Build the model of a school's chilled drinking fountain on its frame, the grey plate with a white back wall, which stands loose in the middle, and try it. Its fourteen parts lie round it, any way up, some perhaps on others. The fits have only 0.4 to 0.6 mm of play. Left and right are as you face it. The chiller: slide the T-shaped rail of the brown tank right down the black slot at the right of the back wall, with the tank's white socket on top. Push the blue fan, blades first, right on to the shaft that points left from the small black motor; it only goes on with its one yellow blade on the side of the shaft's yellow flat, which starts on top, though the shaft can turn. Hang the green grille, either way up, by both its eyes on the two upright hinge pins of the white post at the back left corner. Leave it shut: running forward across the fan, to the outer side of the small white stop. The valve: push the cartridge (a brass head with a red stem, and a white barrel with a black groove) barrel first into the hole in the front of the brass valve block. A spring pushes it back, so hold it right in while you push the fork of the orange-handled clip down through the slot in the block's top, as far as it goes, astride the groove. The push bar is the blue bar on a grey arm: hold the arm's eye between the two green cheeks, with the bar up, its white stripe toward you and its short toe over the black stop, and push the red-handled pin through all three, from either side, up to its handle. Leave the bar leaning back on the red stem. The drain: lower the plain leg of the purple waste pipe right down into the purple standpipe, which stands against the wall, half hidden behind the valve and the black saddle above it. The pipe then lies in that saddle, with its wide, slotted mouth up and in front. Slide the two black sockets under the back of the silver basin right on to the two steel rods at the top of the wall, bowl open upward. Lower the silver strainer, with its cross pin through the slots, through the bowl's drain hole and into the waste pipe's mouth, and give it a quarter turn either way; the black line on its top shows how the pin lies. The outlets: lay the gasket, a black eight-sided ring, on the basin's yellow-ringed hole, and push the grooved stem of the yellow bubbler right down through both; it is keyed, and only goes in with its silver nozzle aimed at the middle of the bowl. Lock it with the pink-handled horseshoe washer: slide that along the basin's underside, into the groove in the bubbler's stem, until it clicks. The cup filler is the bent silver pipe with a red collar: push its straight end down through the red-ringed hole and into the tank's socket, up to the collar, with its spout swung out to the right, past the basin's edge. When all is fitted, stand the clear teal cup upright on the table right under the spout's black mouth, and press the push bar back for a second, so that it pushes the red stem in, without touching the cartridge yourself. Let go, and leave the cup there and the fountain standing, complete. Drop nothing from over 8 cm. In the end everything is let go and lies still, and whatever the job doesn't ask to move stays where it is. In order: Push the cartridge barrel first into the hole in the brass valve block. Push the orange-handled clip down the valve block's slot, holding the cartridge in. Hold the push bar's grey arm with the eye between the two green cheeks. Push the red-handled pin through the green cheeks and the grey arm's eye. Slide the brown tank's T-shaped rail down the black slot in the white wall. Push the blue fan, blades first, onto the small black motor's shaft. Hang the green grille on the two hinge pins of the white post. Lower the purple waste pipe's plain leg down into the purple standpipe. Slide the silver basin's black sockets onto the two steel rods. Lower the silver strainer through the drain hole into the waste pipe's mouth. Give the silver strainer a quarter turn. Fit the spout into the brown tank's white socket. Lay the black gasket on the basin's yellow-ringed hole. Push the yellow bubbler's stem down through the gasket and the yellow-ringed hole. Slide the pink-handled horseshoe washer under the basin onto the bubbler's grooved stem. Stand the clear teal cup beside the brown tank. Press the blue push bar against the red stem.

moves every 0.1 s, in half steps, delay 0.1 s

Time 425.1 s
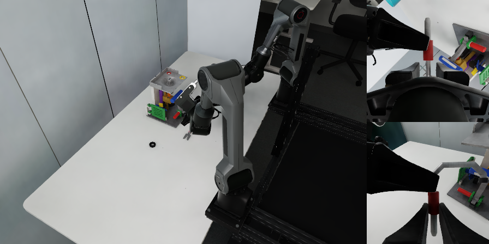C543 R515676465417550475480516597015 L508670464499532595434571475027

L502500503500500500474
L502500503500502500487
L504500502500502500494
L502500503500502500494
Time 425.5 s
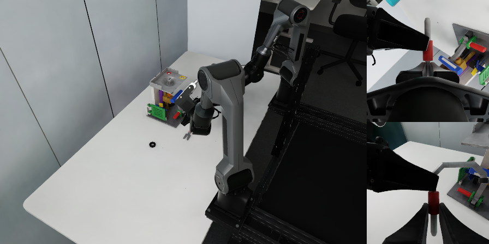C543 R515676465417550475480515597015 L508670464498532595434571475007

L504500502500502500494
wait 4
R500500500499500498514
R500500500500500500513
R500500500500500500510
hold
hold
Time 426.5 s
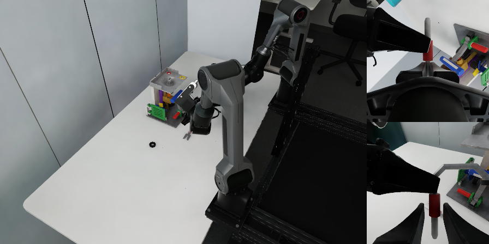C543 R515676465417550475480515597027 L508670465499532595434571475007

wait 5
R516494504 L501470513507508505494
R530486508 L504440527514516508494
R550478515 L501400553524528518494
R564478518 L496374569529534525494
R550482533504506495500 L483360582532538535494
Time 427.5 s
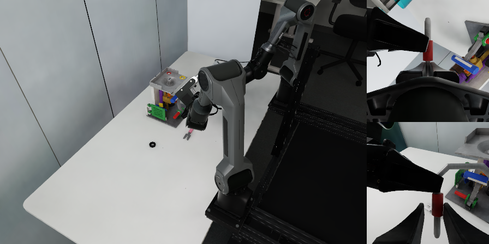C543 R517671467415547476481516597027 L510665468507529595430570484007

R533488541509510495500 L466350589535534540494
R504502554513520495500 L446350590537528543494
R483516566517526493500 L436356588535522544494
R464522581520534491500 L435376582529518546493
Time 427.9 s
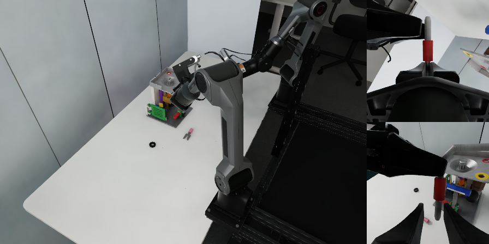C543 R519662477410541488494515599028 L508646483526519595415551513008

R442502606521546500500 L448418570517518545494
R444498614519550501500 L447454564508516546494
R453502611516548500500 L441470565504512546494
R468506588513536499500 L433484564502506543494
